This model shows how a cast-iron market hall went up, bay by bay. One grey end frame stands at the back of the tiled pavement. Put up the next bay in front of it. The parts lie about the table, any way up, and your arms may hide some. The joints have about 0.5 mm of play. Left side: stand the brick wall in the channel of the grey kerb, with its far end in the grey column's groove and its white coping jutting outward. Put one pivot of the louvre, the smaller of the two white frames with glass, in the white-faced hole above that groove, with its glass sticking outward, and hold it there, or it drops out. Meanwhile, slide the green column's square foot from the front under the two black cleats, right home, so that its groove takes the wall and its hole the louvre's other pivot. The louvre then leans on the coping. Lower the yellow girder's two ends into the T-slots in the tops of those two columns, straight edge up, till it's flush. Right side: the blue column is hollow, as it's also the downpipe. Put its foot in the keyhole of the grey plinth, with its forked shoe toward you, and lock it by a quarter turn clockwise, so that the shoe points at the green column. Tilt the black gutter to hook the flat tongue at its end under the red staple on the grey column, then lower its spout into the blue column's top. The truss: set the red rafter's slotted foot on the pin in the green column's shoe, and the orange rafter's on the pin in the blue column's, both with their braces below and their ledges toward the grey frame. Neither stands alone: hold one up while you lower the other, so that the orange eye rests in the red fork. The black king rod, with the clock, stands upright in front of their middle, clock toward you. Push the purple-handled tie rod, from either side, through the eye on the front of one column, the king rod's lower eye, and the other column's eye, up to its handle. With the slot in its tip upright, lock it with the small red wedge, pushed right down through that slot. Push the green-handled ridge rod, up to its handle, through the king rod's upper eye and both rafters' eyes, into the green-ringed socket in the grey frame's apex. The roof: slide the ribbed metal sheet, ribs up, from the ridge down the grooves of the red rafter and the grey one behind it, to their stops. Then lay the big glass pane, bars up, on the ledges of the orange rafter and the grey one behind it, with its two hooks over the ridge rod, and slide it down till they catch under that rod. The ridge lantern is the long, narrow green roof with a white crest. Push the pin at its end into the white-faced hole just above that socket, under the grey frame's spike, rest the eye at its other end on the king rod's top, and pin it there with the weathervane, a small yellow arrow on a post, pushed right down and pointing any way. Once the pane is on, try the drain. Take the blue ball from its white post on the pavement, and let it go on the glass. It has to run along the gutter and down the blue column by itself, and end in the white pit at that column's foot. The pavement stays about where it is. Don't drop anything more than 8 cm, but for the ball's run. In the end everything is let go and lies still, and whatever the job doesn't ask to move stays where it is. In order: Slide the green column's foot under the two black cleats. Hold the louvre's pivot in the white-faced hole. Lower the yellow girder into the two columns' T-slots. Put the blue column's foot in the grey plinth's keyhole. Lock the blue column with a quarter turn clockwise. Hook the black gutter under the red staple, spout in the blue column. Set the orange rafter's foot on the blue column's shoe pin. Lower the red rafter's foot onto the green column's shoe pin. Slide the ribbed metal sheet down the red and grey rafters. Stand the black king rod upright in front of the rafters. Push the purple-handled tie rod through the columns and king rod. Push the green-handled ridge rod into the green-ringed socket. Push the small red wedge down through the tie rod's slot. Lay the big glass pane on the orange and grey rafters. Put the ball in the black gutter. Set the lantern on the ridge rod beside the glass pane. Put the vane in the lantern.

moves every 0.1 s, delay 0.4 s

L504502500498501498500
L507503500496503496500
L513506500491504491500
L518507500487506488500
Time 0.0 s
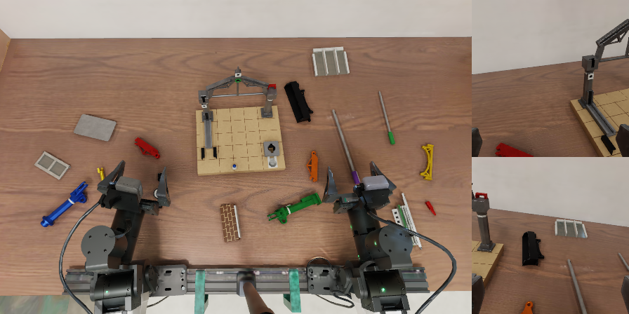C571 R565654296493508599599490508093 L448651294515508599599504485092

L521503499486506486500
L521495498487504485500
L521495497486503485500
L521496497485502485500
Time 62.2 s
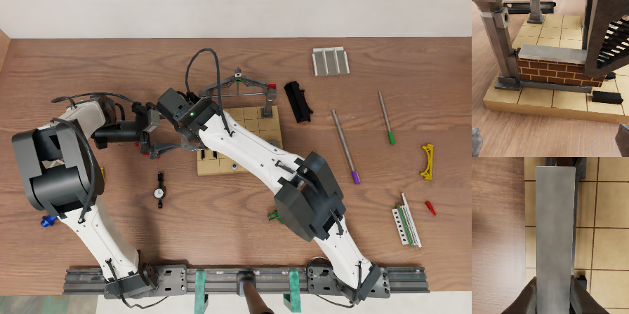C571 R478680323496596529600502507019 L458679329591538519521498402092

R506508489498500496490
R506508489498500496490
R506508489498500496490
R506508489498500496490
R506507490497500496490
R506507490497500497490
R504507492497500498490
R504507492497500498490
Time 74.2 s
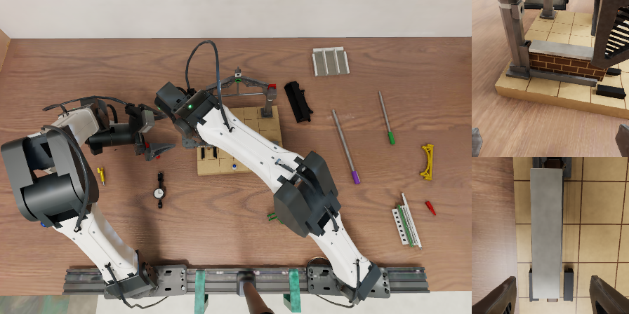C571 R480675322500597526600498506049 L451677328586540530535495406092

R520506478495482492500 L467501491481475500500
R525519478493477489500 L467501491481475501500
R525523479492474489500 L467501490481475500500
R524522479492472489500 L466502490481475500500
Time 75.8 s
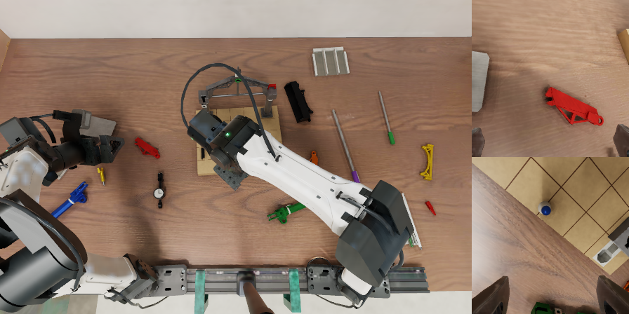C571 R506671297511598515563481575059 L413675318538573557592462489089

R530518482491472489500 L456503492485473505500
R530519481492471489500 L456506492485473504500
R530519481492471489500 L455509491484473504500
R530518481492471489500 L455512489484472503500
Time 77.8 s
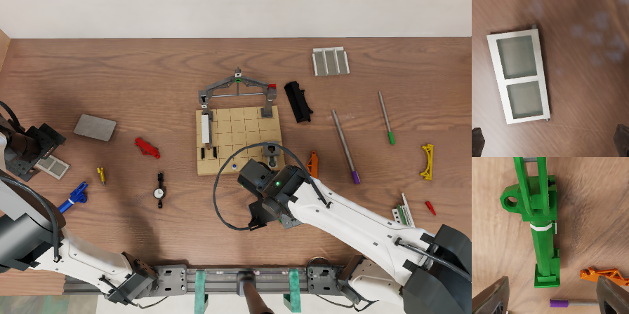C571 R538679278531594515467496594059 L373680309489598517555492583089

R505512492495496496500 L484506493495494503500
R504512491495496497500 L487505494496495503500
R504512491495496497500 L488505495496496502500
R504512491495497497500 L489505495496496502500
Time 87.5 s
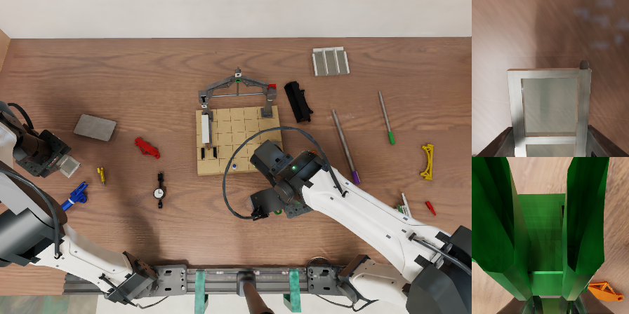C571 R535678283514599508468497595022 L383684308498599511558492581047

R473487508497501518490 L548476515510512492490
R477490506498500515490 L539477515510510493490
R476492505497500515490 L539476515511510493490
R475491506496500516490 L543477514510511492490
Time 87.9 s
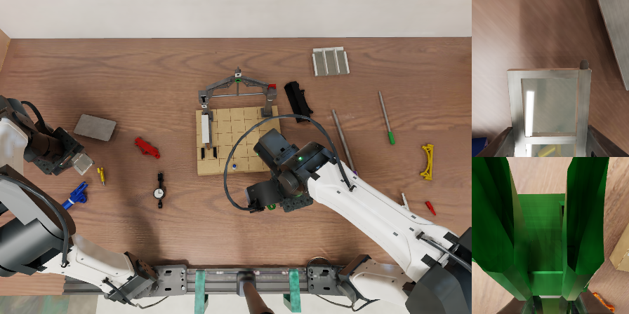C571 R530675284501600504471497596022 L394681310506599516565484575047

R471490509496501519490 L549476513511512491490
R476490506497500516490 L540477514510510493490
R475490505497500516490 L541479513510510493490
R473489506497500518490 L545481513510511492490
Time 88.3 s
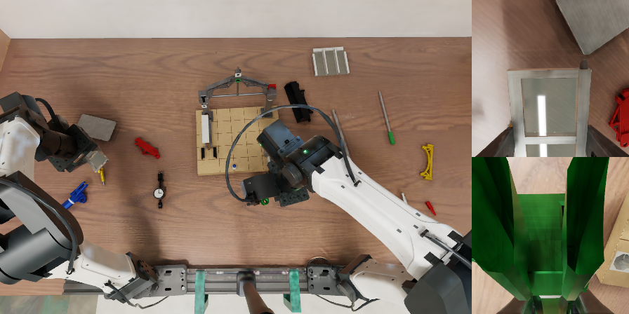C571 R525674287488599501473495596022 L405678311515597519570476567047

R469487509496501520490 L552482512511512490490
R475488505496500516490 L540482513510510492490
R474488505496500517490 L540483513511509492490
R472487506496501518490 L544485513511510491490
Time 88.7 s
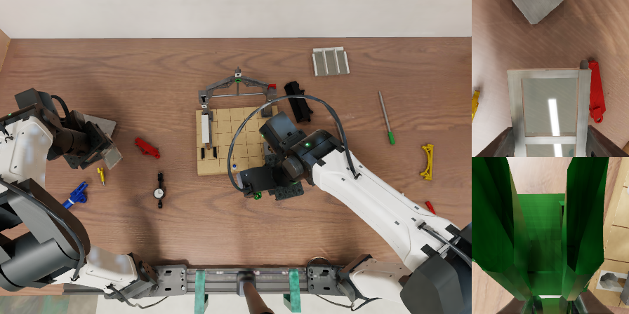C571 R519673289474597500476494597022 L417676313523595521575469559047

R470486508496502520490 L552485512511512490490
R475486504496501517490 L542484511509509491490
R475485504495502517490 L542484511509509490490
R473485505495502519490 L545484512510510489490
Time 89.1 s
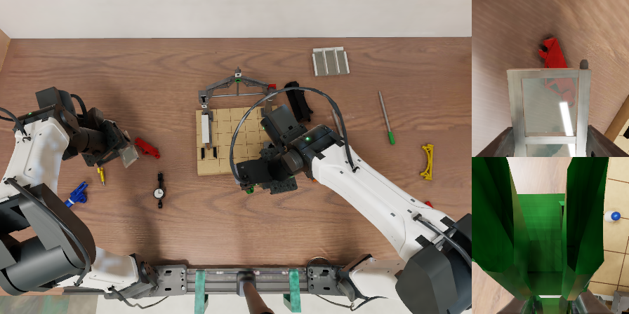C571 R514672292462592497478493597022 L429676315532592524578461549047

R470484507494502521490 L552484511510511488490
R476486503494502517490 L544483509509509490490
R476486501493501517490 L544483508509508489490
R474485503493501518490 L546483509509509489490
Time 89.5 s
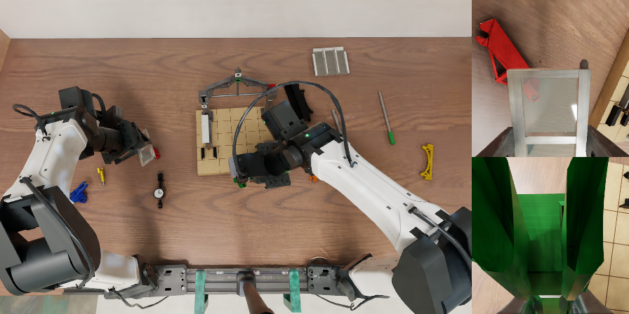C571 R508670295449586497480492598022 L440676317540588524580453538047

R472485504492502520490 L553483509509511487490
R478486501492501517490 L544483507507509489490
R477486499492501518490 L543485506506509488490
R475486500491501519490 L546487507506509488490
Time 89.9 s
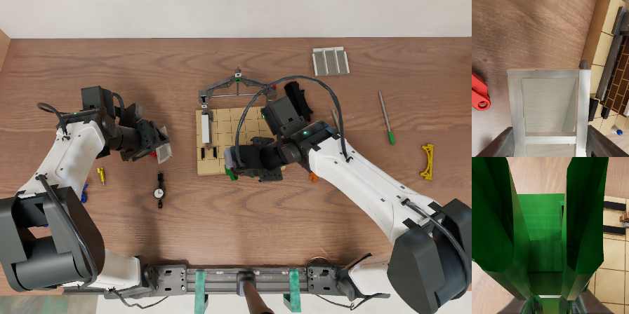C571 R502669298438578497483491598022 L452677319548584525580446527047

R474489498490501520490 L550488508506510487490
R474496494487500520490 L542490510503509488490
R472501492485499521490 L532493514501506490490
R473506491484498520490 L520491518501504492490
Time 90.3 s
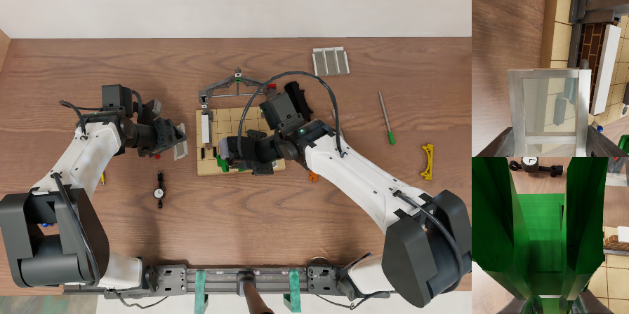C571 R494665303425567499488488598022 L464675321556579525578439515047

R476509489483498519490 L514483523504502494490
R485507484484497513490 L512480519505502494490
R487508482484496510490 L511481514504502495490
R486507484487496511490 L511483511503502495490
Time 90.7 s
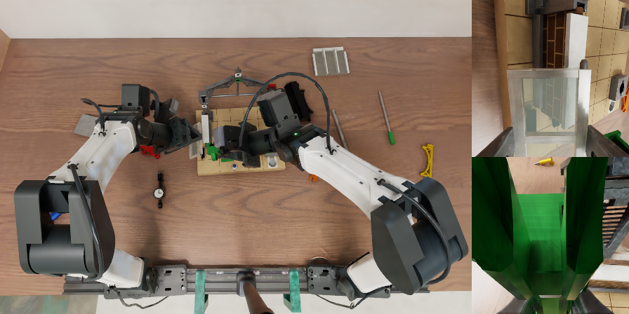C571 R486665308413549501493486599022 L472678322562575521575435511047

R487506484490496509490 L511483510504502495490
R491511480488495505490 L511483510504502495490
R493510480490495503490 L511483510504502495490
R494509483493495503490 L511483510504502495490
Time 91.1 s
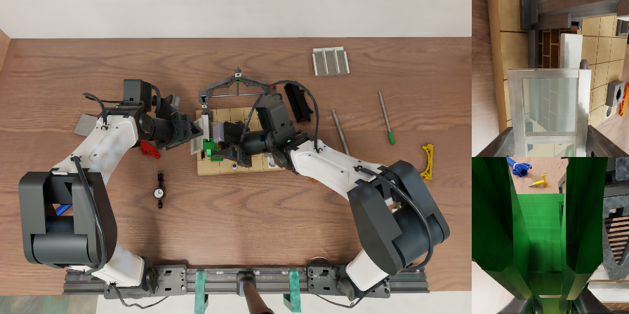C571 R482667311407536501497490599022 L472677325563575521575434510047

R494510483494495502490 L511483510504502495490
R495507482495495502490 L511483510504502495490
R495507482495495502490 L510486507503502496490
R495507483495495502490 L507492504501501497490
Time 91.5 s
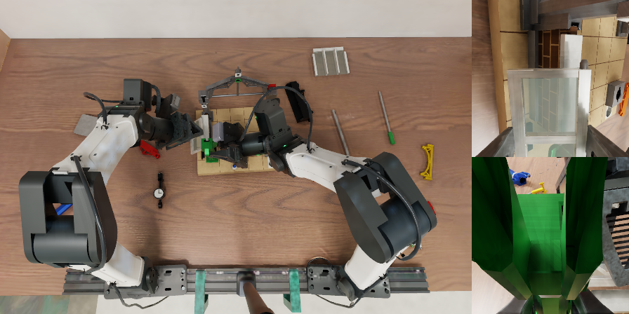C571 R481670310406534499498496600022 L472677325563575521575434510047

R495507483495495502490 L504496502
R496505483495495501490 L503498501
R496502483496495501490 L503498501
R496501484496495502490 L502499501
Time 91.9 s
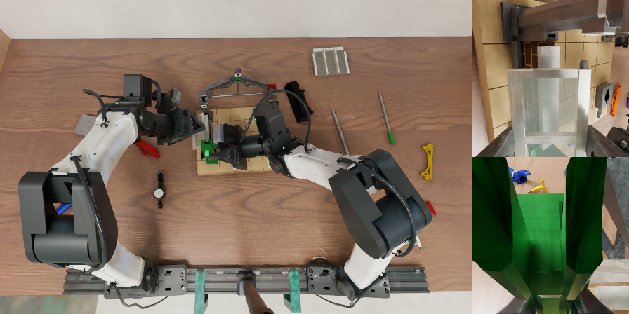C571 R480672310406533499498497600022 L474673327565572523573432507047

R496501484496495502490 L502499501
R496501484496495502490 L502499501
R496501484496495502490 L502499501
R496501484496495502490 L502499501
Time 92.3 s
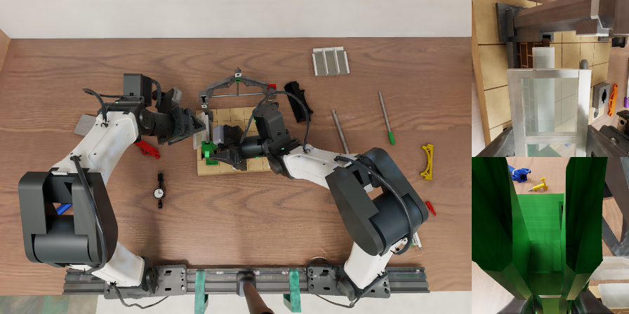C571 R480673310406533499498497600022 L474673327566572523572431507047

R496501484496495502490 L501499501
R496500484496495502490
R496500486497495501490
R497500488497496501490
R497500489498496501490
R497500489498497501490
R497500489498497501490
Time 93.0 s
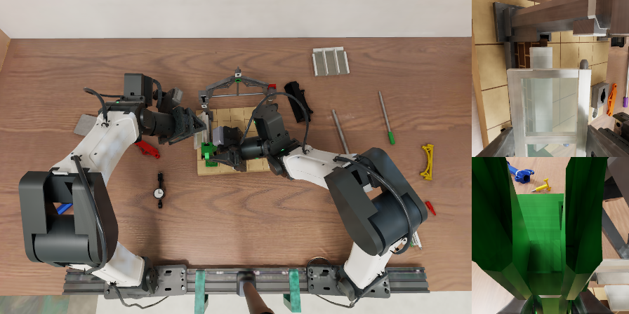C571 R480673309405532497496498600022 L475673327566572522572431507047

R497500489498497501490
R497500490498497501490
R497500490498497501490
R497500490498497501490
R497500490498497501490
R497500490498497501490
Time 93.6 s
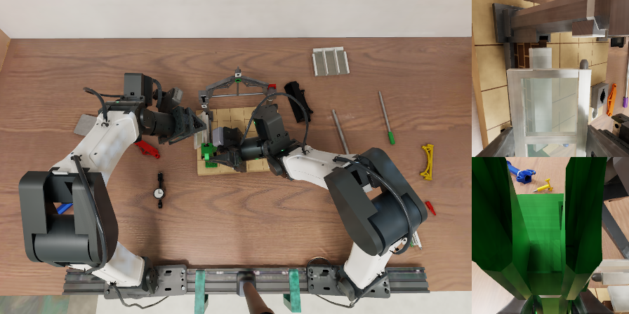C571 R480674308405532497496499600022 L475673327566571523572431507047

R498499491498497501490
R499499495
R500499498
hold
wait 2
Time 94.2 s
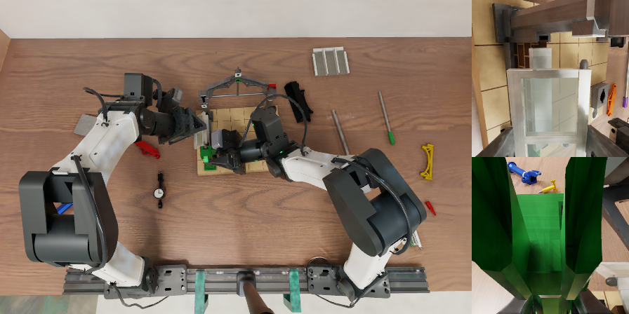C571 R479674306405532494494500600022 L475673327566571523572431507047

L499500503
L499500506501500499490
L498500508
L498500505
L499499503
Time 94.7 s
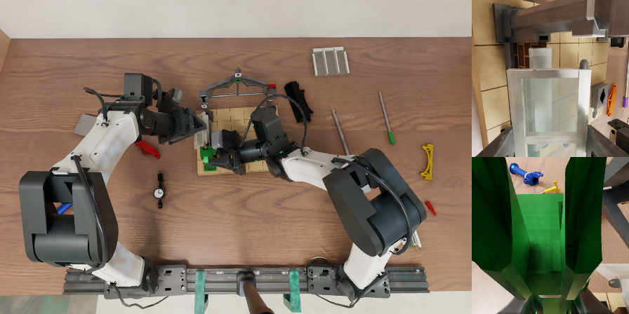C571 R479674306405531493493500600022 L475673328566571523572431507047

hold
hold
hold
hold
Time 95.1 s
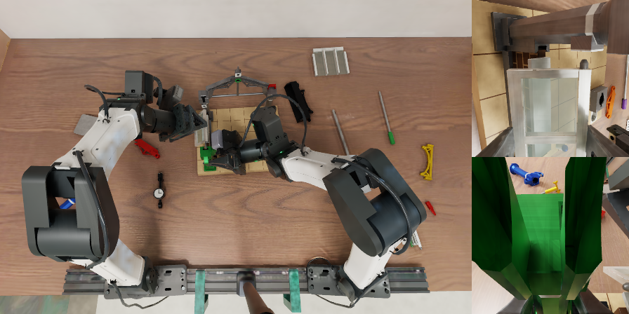C571 R479674306405531493493500600022 L475673329567571522572430507047

hold
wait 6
L498500502
L499500503500501500490
L499500502
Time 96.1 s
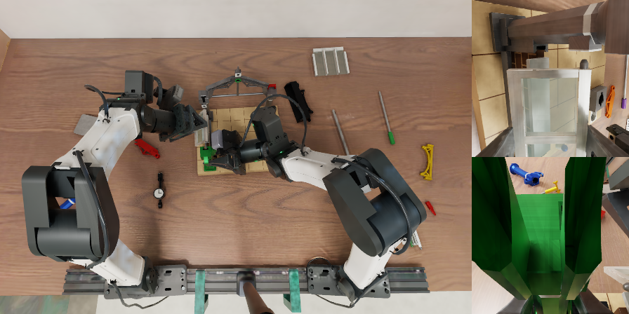C571 R479674306405531493493500600022 L475673329567571523572430506047

hold
L500503498
L500503498
L500503498
L500503499
L500503498
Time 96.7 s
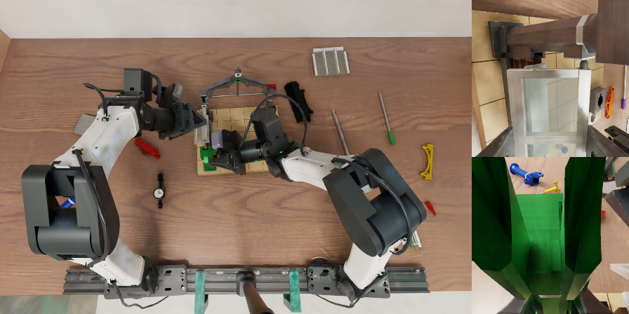C571 R479674306405531493493500600022 L475672330567570523572430504047

L500502499
L500501499
L500502499
L500502499
L500502499
L500502498
L499502498
L500501498
L500501499
hold
L500501502499499499490
L500501505
L500501506
L499501504
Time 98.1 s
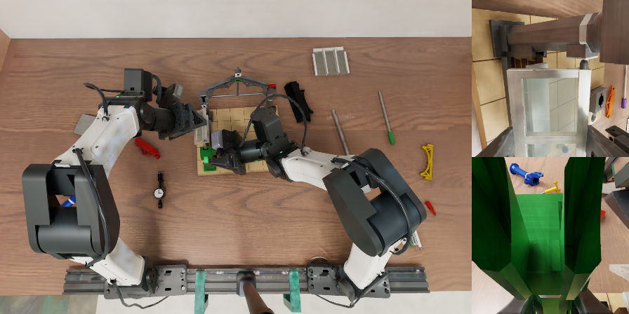C571 R479674306405531493493500600022 L475673330567570522571430505047

L500500502
hold
hold
hold
hold
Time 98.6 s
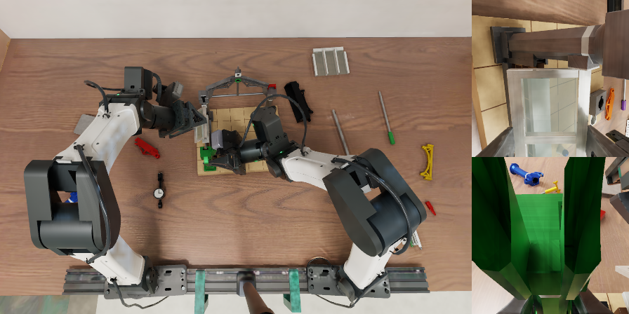C571 R479674306405531493493500600022 L475673332568570522571430505047

R500502501
R501505502499500499490
R501507503
R501505503
R500502503
R500500503
R499499503
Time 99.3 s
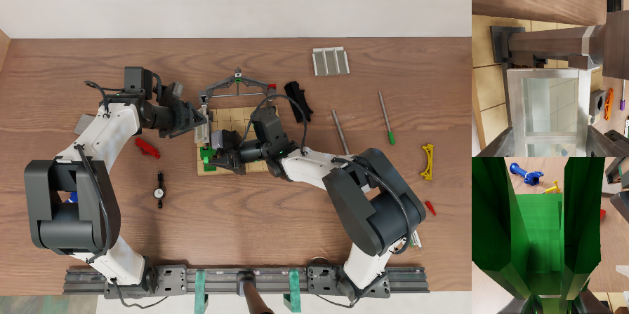C571 R479675306405532493493501600022 L475673332568570522571430505047

R499499502
R499499502
R499499502
R500499503
R500499503
R499499502
R499499502
R499499502
R500499503
R500499503
R499499503
R499499502
R499499502
R499499502
R499499502
R500499503
R500499503
R499499502
R499499502
R499499502
R500499503
R500499503
R499499503
R499499502
R499499502
R500499503
R500499503
R499499502
R499499502
R499499502
R500499503
R499499502
R499499502
R499499502
R500499503
R500499503
R499499502
R499499502
R499498502
R499498502
R499499502
R499498502
R499499502
R499498503
R499498503
R499498503
R499498502
R499498502
R499498503
R499498503
R499497502
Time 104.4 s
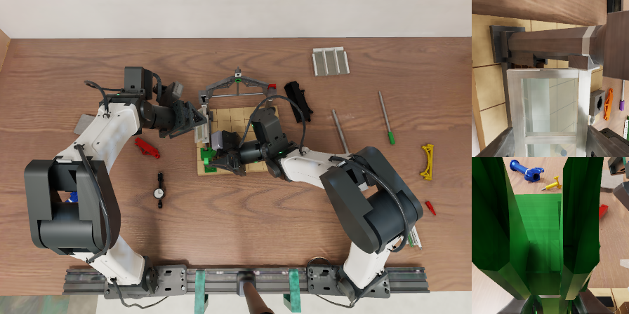C571 R480676305406532493493503600022 L475673332568570522571430506047

R498497502
R499497502
R499497503
R499497503
R499497502
R498497502
R499497503
R499497503
R499497503
R499497503
R499497503
R498497503
R498497503
R499497503
R499497503
R498497503
R499497503
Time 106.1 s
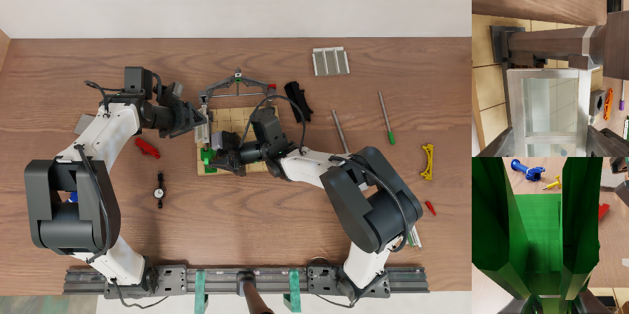C571 R480676305406532492493503600022 L475673332568570522571430506047

R499497503
R499497503
R499498503
R499497503
R498499505
R498500508
R499500507
R500501508
R501500510
R501500512
R501500510
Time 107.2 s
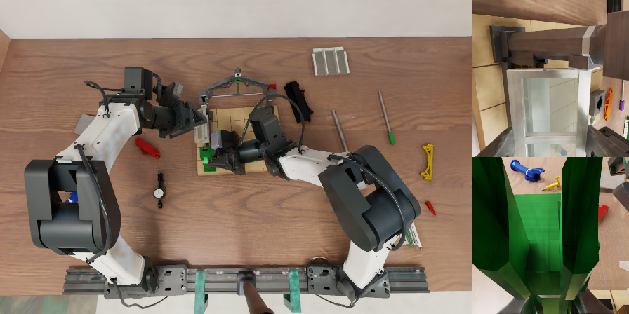C571 R479676306406532492492502600022 L475673332568570522571430506047

R501500507
R501501505
R501500505
R501500505
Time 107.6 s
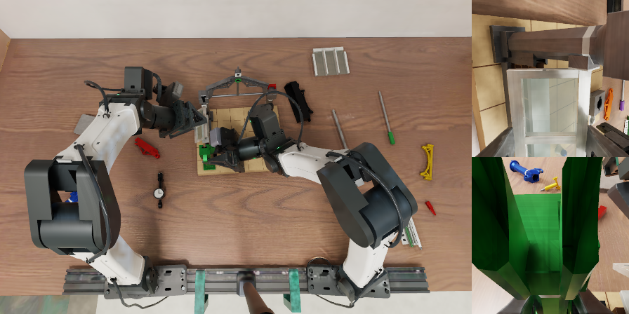C571 R479676308406532491491502600022 L475673332568570522571430506047

R501500505
R501500505
R501500505
R502500505
R501500504
R501501502
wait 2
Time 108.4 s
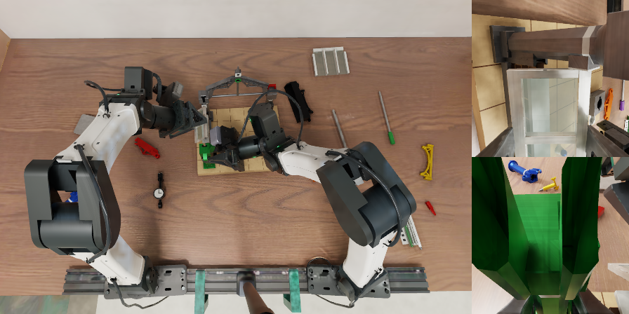C571 R479676309406532491492502600022 L475673332568570522571430506047

R500500505
R500500508
R500500510
R500499512
R500499513
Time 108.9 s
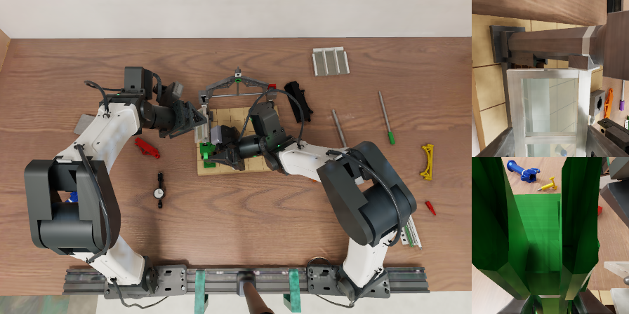C571 R479676309406532492492502600022 L475673332568570522571430506047

R499499515503502500490
R500499513503502500490
R500499507
R500499504
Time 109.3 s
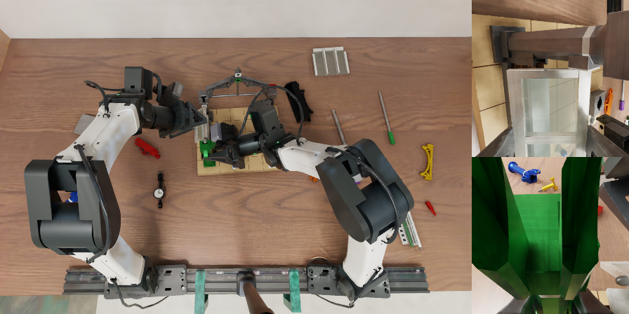C571 R479676311406531490491504599022 L475673332568570522571430506047

R500499503
R500499503
R500499503
R500499503
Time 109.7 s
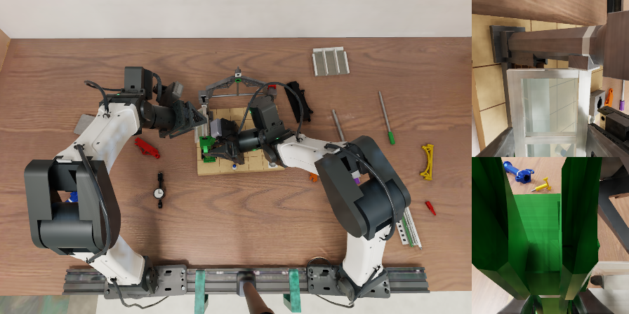C571 R478676313405531491492503600022 L475673332568570522571430506047

R500499503
R500499503
R500499503
R500500503
R500499503
R500500503
R500499503
R500499503
R500499503
R500499502 L499500500499501500490
R500500502
R500500502
R500499502
R500499502
R500499502
R500500502
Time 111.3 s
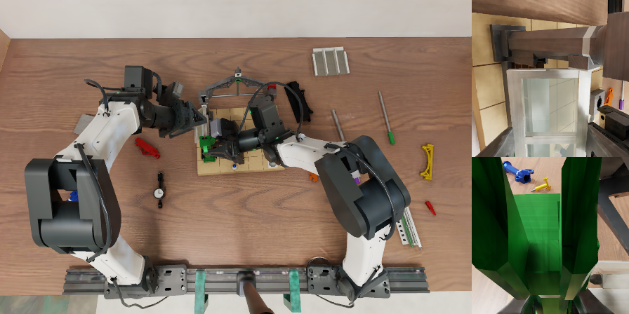C571 R478676313405531491492503600022 L475673332568570521571430506047

R500500502
R500500502
R500499502
R500500502
